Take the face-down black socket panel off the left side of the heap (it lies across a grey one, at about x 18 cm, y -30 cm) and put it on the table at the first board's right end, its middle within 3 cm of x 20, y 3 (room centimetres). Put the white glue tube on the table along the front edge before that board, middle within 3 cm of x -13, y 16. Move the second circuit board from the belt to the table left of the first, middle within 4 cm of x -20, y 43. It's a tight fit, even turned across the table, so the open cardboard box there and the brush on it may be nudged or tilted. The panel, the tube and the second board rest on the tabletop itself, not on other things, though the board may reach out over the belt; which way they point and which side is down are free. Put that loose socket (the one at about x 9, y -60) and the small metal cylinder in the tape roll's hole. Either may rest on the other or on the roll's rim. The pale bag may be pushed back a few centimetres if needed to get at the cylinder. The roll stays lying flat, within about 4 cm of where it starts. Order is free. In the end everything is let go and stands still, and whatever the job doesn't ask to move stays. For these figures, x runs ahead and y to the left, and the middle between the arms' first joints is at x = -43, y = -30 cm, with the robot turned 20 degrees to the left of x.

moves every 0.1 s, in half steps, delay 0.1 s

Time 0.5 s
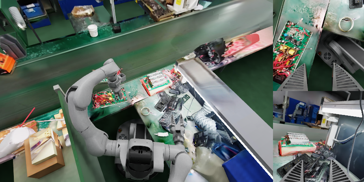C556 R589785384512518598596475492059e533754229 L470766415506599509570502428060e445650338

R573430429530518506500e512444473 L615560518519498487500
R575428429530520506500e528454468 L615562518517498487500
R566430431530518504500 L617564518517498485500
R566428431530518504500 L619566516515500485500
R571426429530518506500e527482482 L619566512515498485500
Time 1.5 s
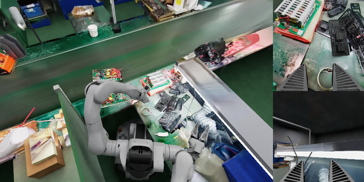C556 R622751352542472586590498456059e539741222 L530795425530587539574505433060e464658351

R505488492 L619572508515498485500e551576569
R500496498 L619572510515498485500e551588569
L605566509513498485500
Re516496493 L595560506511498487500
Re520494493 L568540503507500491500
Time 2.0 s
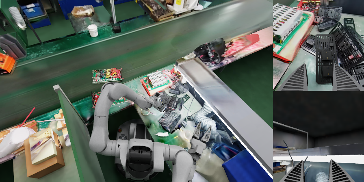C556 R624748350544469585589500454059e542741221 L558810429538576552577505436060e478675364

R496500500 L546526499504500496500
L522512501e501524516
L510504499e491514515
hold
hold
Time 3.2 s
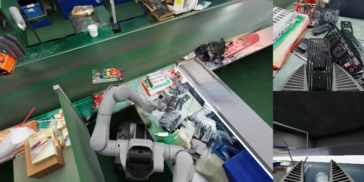C556 R624748350543469585589500454059e544740220 L567815431540574554577504437058e483685368

L529548538500498500500
L524552528e512562525
L517550513e502556526
L504542506
L502530504
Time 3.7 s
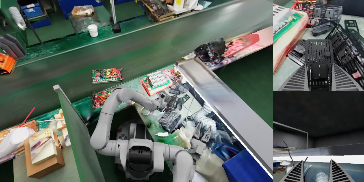C556 R624748350543469585589500454059e544740220 L572825438540573555578504437056e486696372

L500516500
L500506498e494508506
Le492504505
L498504498
hold
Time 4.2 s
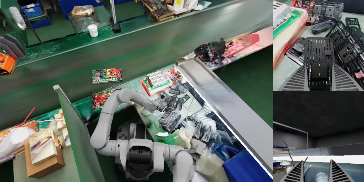C556 R624748350543469585589500454059e544740220 L572828439540574555578504437056e486699373

hold
hold
L500500500500500500460
L500500500500500500460
L500500500500500500464
L500500500500500500467
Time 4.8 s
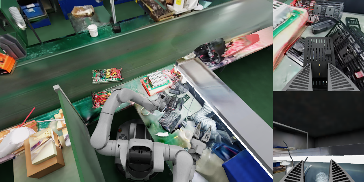C556 R624748350543469585589500454059e544740220 L572828439540574555578504437034e486699373

L500500500500500500467
L500500500500500500467
L496484498
L490468497
L476438500500498500490
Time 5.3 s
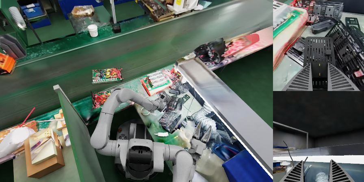C556 R624748350543469585589500454059e544740220 L572826438540574555578504437034e485697373

L462418503498494500490
L433432521494480500490
L410458534490466503490
L391484543486456503490
L385494550482452501490e441504520
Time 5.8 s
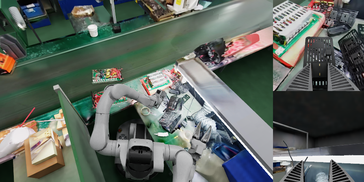C556 R624748350543469585589500454059e544740220 L556814442530577556587502451034e476686372

L382502556484450501490e440518526
L380512560486450501490
L386518562488452501490
L390516568492454501490
L391520574496456500490e470544524
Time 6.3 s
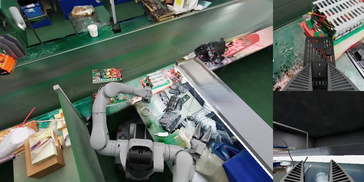C556 R624748350543469585589500454059e544740220 L528815456505584554600500491034e466690377

L395522575498456498490e470552526
L401530573498460498490
L408532568498464498490
L433546547498476500505
L456562527498486500500
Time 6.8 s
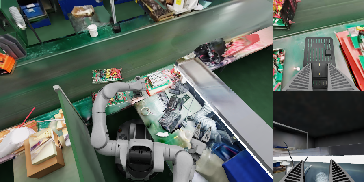C556 R624748350543469585589500454059e544740220 L503821475487584552597500524034e462700381

L481558511e491554513
L490544507e487544511
L490536499
L494526498
L500512502500500500520
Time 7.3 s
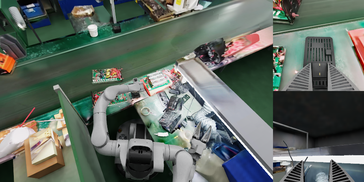C556 R624748350543469585589500454059e544740220 L499832477485585550596500528034e462710384

L500504502502500500520
L500500502502500500513
hold
hold
hold
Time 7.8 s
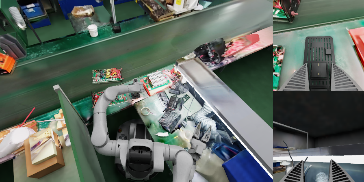C556 R624748350543469585589500454059e544740220 L499833477485585551596500528052e462710384

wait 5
L502484496
L503468490
L512442477500504500500
L522424464498506498500
L542438441500520498500
L557460422500536500500
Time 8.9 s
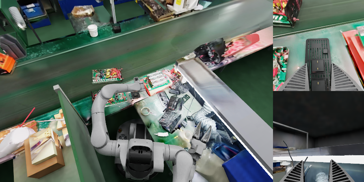C556 R624748350543469585589500454059e544740220 L502822472487585552597500523052e457702382

L570480405500548500500
L573484401500552500500
L575490393500554498500
L575490393500554498500
L575492391500554498500e503450478
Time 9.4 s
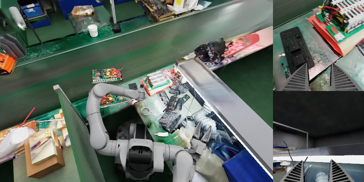C556 R624748350543469585589500454059e544740220 L520817448511584553598499481052e449691378

L575492391502554500500e510452477
L577484395504554500500
L575492391502554498500
L571496389502554498500
L571496389500552498500
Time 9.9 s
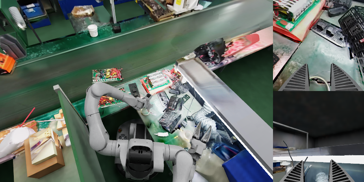C556 R624748350543469585589500454059e544740220 L540815422537582543578498438052e449683374

L571498387500552498500
L573496389502554496500
L571498387502554496500
L571498387502552496500
L571500387502552496500
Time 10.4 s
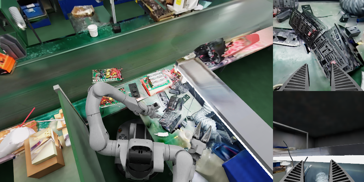C556 R624748350543469585589500454059e544740220 L559813395556580523541497409052e453681373

L568502385502552496500
L569502389502550496500
L569502389502550496500
L569502389502550494500
L567502389502550494500
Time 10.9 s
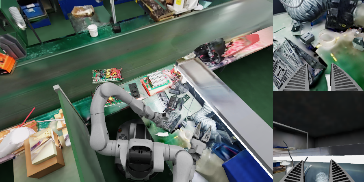C556 R624748350543469585589500454059e544740220 L577812367565576496497498400052e464682373

L559502402500544494500
L554502414500538494500
L538502441500526496500
L525502460500516498500
L513502481500508500500
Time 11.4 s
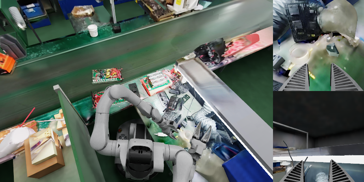C556 R624748350543469585589500454059e544740220 L589812347564573476465500406052e475686372

L505500492
hold
hold
hold
L513504491500500500484
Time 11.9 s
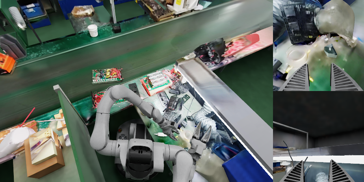C556 R624748350543469585589500454059e544740220 L590812345563573474463499407052e478687372

L523510482500502500484
L548524463500504500492
L569532447
L584540432498504500500
L587544428498506502500e575570483
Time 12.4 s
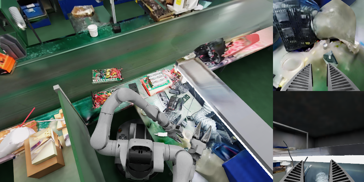C556 R624748350543469585589500454059e544740220 L602816338563573473461501408035e487692370

L576540435498506502500e559572486
L562538444498506502500
L541526461
L528514472e514540499
L511508485e499530510
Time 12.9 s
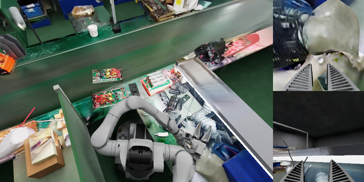C556 R624748350543469585589500454059e544740220 L618823326562573470456500410035e500705365

L500508496
hold
hold
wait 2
L508512497500500500496
L518524493
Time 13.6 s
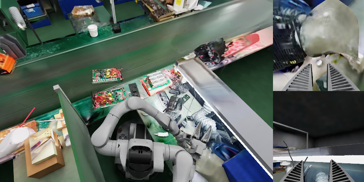C556 R624748350543469585589500454059e544740220 L619824325561573470457500410035e500709366

L521534485
L525536480e512562499
L521530481e502566506
L513530481
L511524487
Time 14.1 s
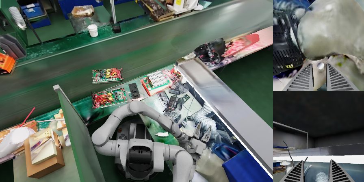C556 R624748350543469585589500454059e544740220 L624831323562573471456501410031e503719365

L511518487
L505510488
L501504490
L500500494
hold
